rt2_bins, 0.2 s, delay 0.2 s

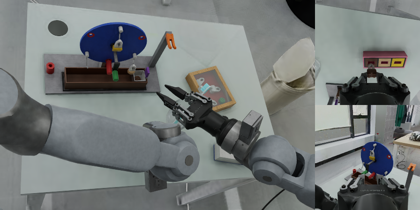R 503 -82 222, 72 60 -34, 64 -77 0, 30. L 449 2 79, 47 7 -88, -15 99 0, 23. Camera 161 195 880, 40 -33 -86, -13 -94 31

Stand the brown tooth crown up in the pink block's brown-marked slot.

0 128 128 128 128 128 128 180 129 128 126 128 128 128 231
